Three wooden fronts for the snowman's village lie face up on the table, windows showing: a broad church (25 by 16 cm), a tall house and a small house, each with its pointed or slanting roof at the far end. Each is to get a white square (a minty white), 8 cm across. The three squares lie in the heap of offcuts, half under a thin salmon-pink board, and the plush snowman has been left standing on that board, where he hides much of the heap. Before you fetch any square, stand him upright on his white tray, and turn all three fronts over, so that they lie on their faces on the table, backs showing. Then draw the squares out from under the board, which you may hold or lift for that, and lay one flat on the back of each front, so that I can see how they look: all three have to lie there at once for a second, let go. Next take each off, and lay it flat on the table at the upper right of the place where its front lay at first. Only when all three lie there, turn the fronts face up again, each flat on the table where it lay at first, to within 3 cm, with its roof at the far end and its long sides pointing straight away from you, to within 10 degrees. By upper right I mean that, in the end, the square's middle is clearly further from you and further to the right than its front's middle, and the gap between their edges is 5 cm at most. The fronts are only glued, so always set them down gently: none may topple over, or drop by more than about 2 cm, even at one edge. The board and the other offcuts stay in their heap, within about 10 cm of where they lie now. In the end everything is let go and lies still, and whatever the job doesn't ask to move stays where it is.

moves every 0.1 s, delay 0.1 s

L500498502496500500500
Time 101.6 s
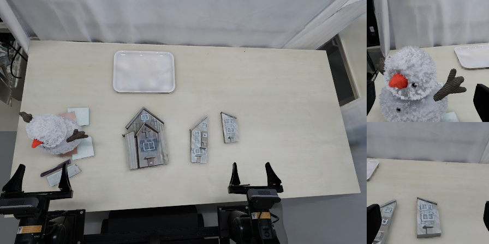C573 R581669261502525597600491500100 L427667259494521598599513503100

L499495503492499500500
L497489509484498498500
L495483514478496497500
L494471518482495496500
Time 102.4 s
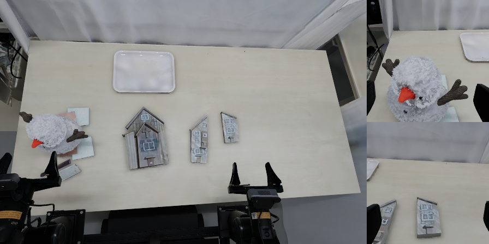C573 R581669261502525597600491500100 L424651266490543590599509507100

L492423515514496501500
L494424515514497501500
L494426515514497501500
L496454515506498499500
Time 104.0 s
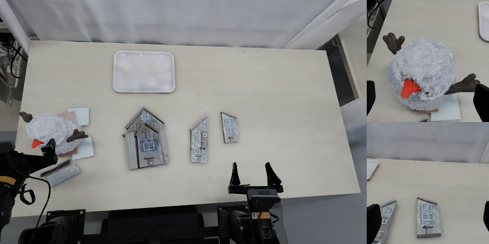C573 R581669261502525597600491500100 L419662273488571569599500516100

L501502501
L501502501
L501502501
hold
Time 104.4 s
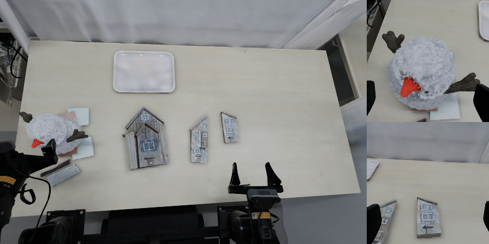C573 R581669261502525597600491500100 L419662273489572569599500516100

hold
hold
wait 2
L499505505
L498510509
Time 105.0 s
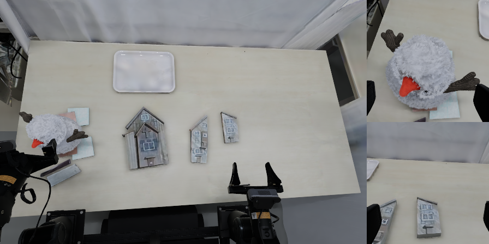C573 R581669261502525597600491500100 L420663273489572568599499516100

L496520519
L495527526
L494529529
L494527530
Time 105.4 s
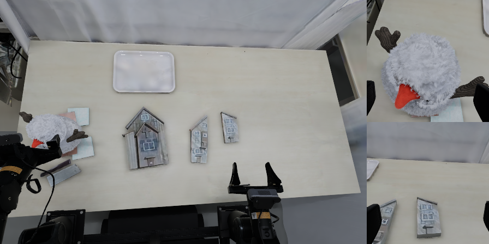C573 R581669261502525597600491500100 L419671279490574567599499516100

L495524528
L495522526
L496515520
L497510515
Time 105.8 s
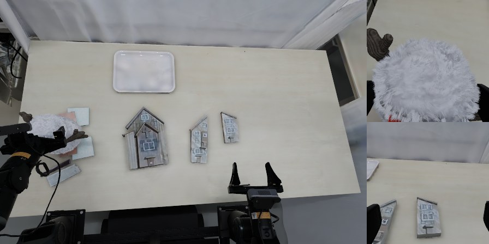C573 R581669261502525597600491500100 L417680287490574566599499516100

L498504509
L498501505
L499499503502500501460
L499498502501500501460
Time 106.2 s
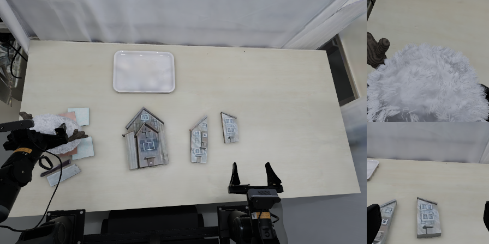C573 R581669261502525597600491500100 L417682290490574567599499516097

L499499501501499501460
L499498501501499501460
L499498501501500501460
L500499501501501501460
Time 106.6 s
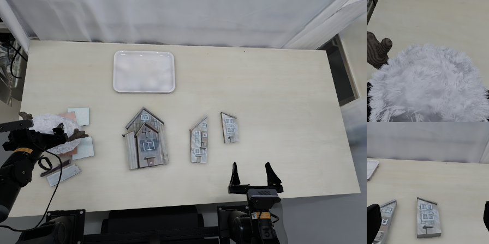C573 R581669261502525597600491500100 L416682290489574567598499517092

L501499501
hold
hold
hold
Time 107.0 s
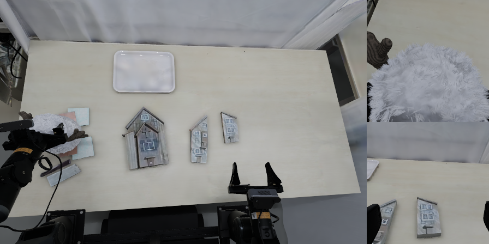C573 R581669261502525597600491500100 L416682290489573567599500516091

L500492501
L500484500
L505471504
L510459509501500499490
L521458522502502499490
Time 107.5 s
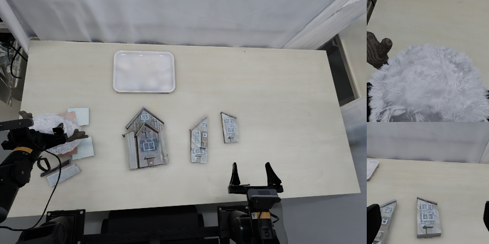C573 R581669261502525597600491500100 L417679290490575566599500515091

L529463530502503500490
L536469536502504499490
L539474539501503499490
L540477540500503499490
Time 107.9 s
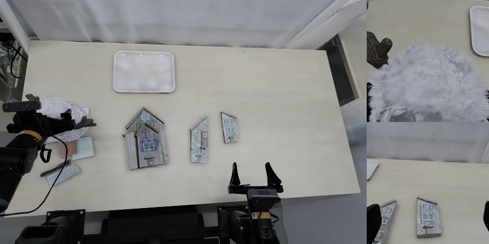C573 R581669261502525597600491500100 L428668300494573568600500509091

L540478540500503499490
L540481541500504500490
L541484541501504500490
L542487541501504500490
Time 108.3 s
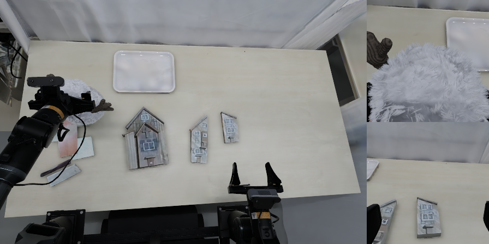C573 R581669261502525597600491500100 L442664314498574567600500503091

L542488542501504500490
L542489542501505499490
L542489542501505499490
L542491542500505499490
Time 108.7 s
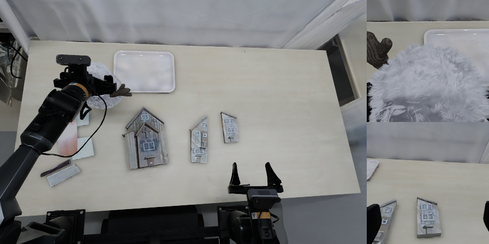C573 R581669261502525597600491500100 L457663329503574568600500496091

L544492541500505500490
L544495540500505500490
L543497539500505499490
L541504538501505499490
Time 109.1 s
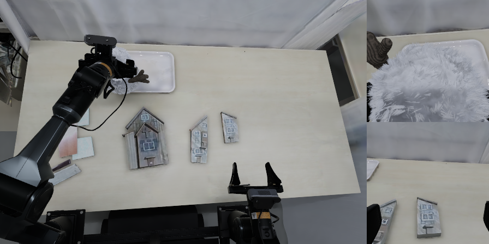C573 R581669261502525597600491500100 L472664344507574567599501489091

L540509536501505499490
L534517531500504500490
L527522525500504500490
L516525517
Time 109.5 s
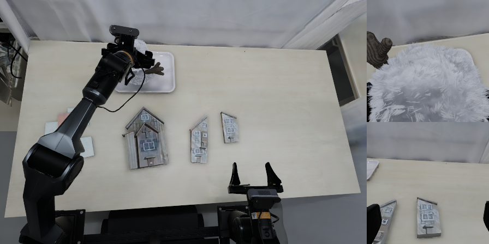C573 R581669261502525597600491500100 L485672357511574566598501483091

L508525512
L504518508
L503512507503499497490
L501504505503499498490
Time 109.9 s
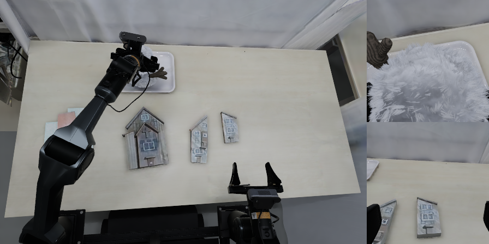C573 R581669261502525597600491500100 L488684360512576564598501480091

L499504503502498498490
L498503501
L497502500
L496502499
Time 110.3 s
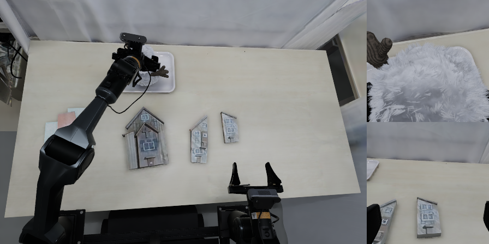C573 R581669261502525597600491500100 L489684361514573567598499481091

L496503499
L496503498
L496502498
L497502499
L497502499
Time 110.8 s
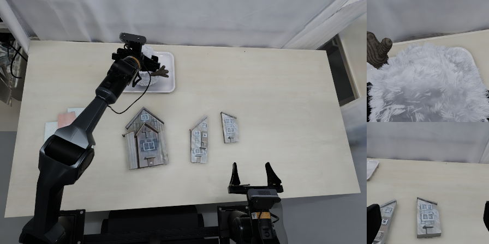C573 R581669261502525597600491500100 L489684361514573567598499481091

L497502498
L498502498
L498502499
L498502499
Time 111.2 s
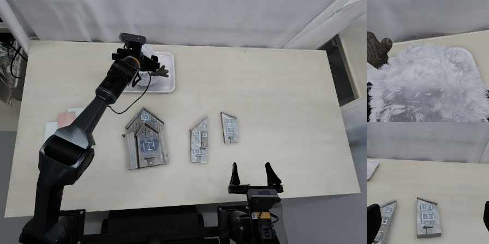C573 R581669261502525597600491500100 L488684361514573567598499482091

L498502499
L498502499
L498502499
L499502499
L499502499
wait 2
L500500499500500501514
L500500500
L500499500500500500507
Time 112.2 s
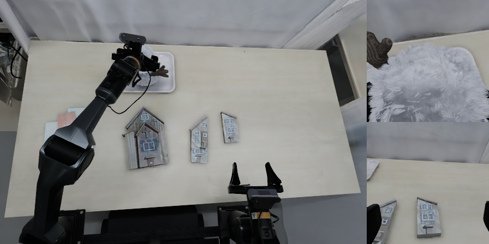C573 R581669261502525597600491500100 L488684361513573567598499482095

hold
L500493494
L500484490
L498468480503501499500
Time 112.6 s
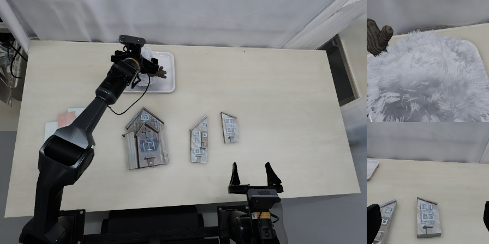C573 R581669261502525597600491500100 L487687359511576564598500482098

L498451473505501498500
L499442464504500496500
L499440458502498495500
L499455446497495494491
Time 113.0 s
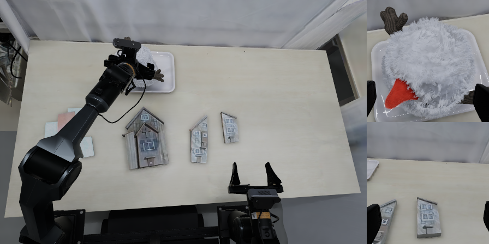C573 R581669261502525597600491500100 L484677348510578562598502483098

L499470437493493493491
L498495434490491492489
L498513434489490492493
L499527436489490491489
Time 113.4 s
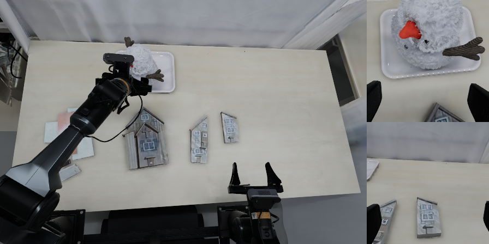C573 R581669261502525597600491500100 L481672326507584553600497491086

L501533438490490491492
L503534441491490490489
L505533443492490489492
L506532444492490489489
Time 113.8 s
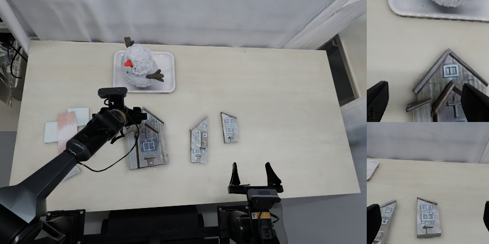C573 R581669261502525597600491500100 L477686302504592538600494504072

L506533445492490489493
L508525458494492490494
L509517470497494490500
L512504488501496491500
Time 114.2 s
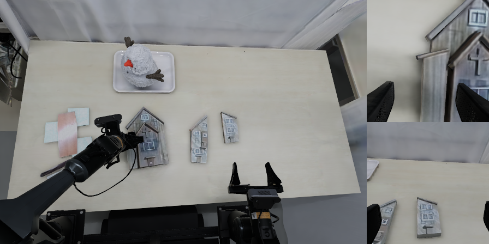C573 R581669261502525597600491500100 L474699282504596526598492515062

L513496499503498492500
L513492505504499494500
L513491507504499494500
L512491507504499494500
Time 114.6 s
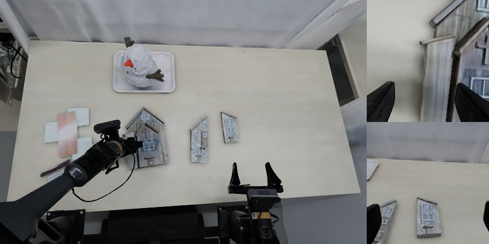C573 R581669261502525597600491500100 L475701279505597524598490518061

L512491507504500494500
L510492506504500495500
L507494505503500497500
L504497503
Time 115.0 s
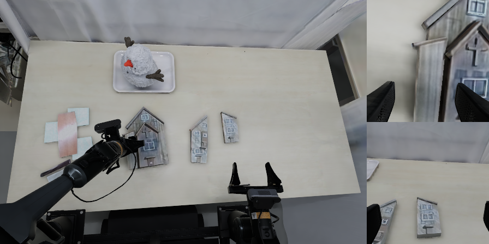C573 R581669261502525597600491500100 L477700280509596527597485518061

L502498502
L501499502
hold
hold
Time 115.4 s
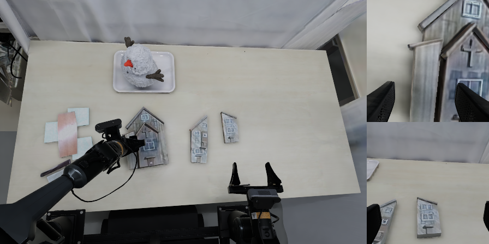C573 R581669261502525597600491500100 L478699280510596528597484518061

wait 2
L501508501
L502515503501501501500
L502528504501502501500
L501539503500503502500
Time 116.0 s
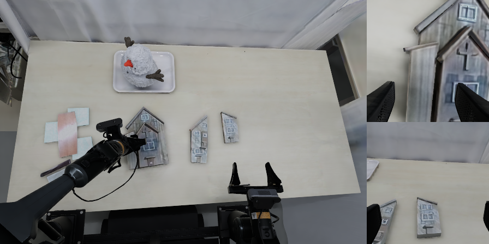C573 R581669261502525597600491500100 L479700282511595530597483518061

L499540500499502503500
L498536498499501502500
L497527497
L497521496
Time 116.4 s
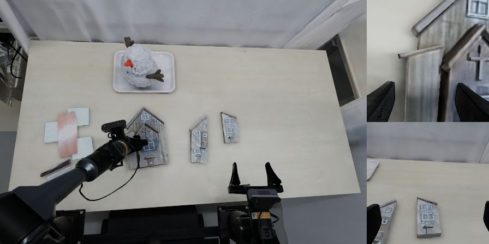C573 R581669261502525597600491500100 L480710284511594531597483516061

L496514495498501502500
L495511495498501502500
L495509495498501503500
L495509494498501503500
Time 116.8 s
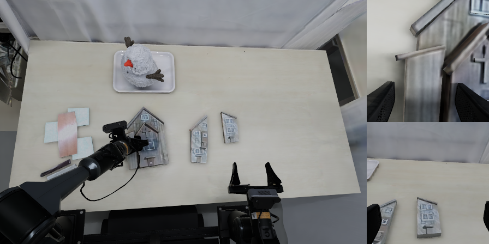C573 R581669261502525597600491500100 L480713284512594532597483516061

L494508494497500503500
L495508494497500502500
L495507495498500502500
L495506495
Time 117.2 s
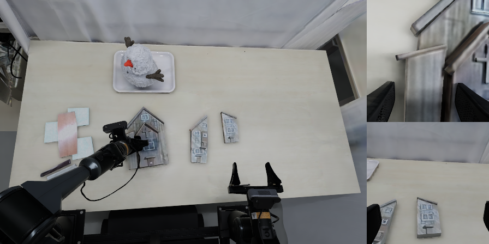C573 R581669261502525597600491500100 L480713284511594531597483515061

L495505496
L497510496498500502489
L499515496498500502489
L497514496498500502488
L495513496497500503493
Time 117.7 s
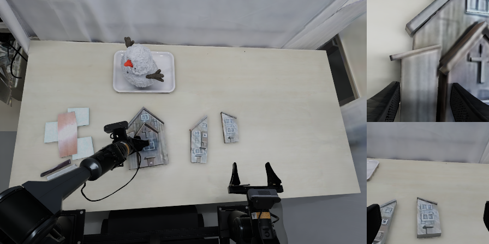C573 R581669261502525597600491500100 L481713284513594533597482515050

L494514495497500503492
L494514494497500503494
L493513494496500503492
L493513494496501504494
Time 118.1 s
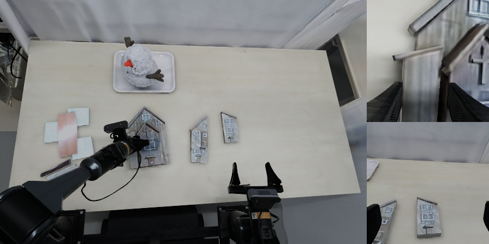C573 R581669261502525597600491500100 L481713285513593533597481516045

L493514494496501504493
L494514493497501504500
L494513493497501504495
L496508495498501503500
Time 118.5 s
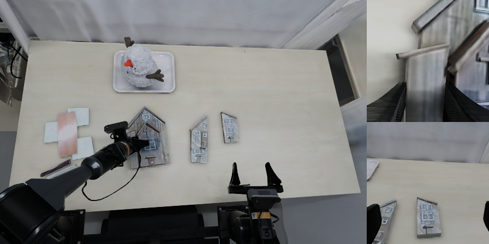C573 R581669261502525597600491500100 L481715284512594532597482515039

L496505496498500502500
L497505497
L498505497498500502461
L498505497498500502461
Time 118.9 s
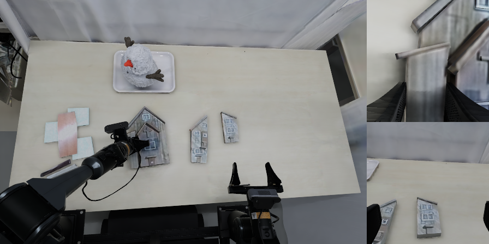C573 R581669261502525597600491500100 L481715284512594532597483514038

L498504497498500502462
L497505497
L497505497
L498504497
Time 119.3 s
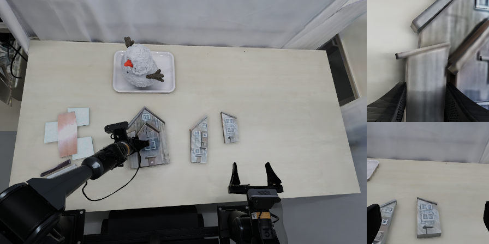C573 R581669261502525597600491500100 L481715284512594532597483514038

L498504497
L498505497
L498505497
L498504497
L497504497
L497505497
L498505497
R500497504 L498500497
R499494509 L498496497499500501490
R497488520495499501495 L498488498
R495481528492499503495 L499480499500501500490
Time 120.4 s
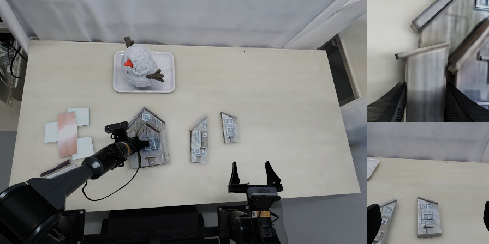C573 R581669263502528596600491501099 L481715284512594531597483515038

R486478537498497509493 L499477502500505498490
R478479543505495516500 L502475507500508494490
R464488544504492526494 L505476513501511490490
R453492544500491533500 L508477518502513486490
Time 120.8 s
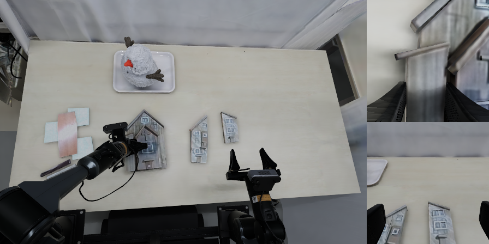C573 R576666273494533594600502506090 L479713281513596524598484509038

R442500537493488538494 L510477521503515484490
R433508531488486540500 L511476523504516483490
R426516518482483540494 L511475525504517483490
R424520509478483539500 L511476525504518483490
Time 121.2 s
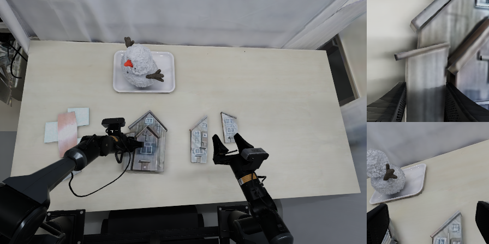C573 R558669284470536588589543513083 L480712283530594516595470493038

R425524498473484538494 L510478524503518483490
R426527489470484536495 L509478522502519482490
R430526480467486533494 L508478521501519483490
R434526474465486530500 L508478520501519483490
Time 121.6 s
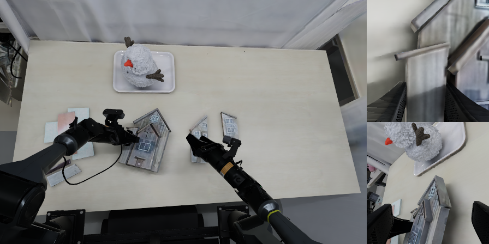C573 R534679283440543568562579504075 L481710288548588507586455475038

R449521476470489523500 L507479517501515486490
R462515480476491517500 L507480514502511488490
R477507488487495510500 L506481510502506491490
R487502495494497505500 L506482508502502494490
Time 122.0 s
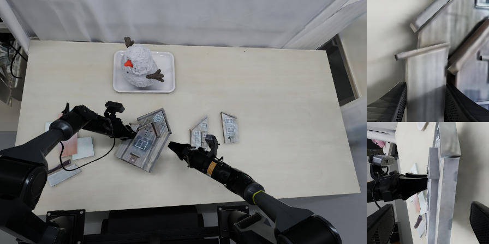C573 R519687275424545546541589481073 L481709291558581496575445463038

R493499499499498502500 L505482508503500495490
R496498501 L505482509503499496490
R496498502 L505483509503499496490
R496498502 L505483509503499496490
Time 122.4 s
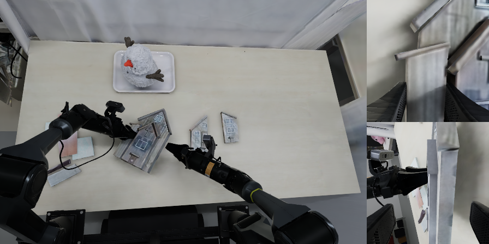C573 R518687274422545544539589479073 L482708291559580495573444462038

R497499501 L504485507502499497490
L503487505502500498490
L502491503
L501496501
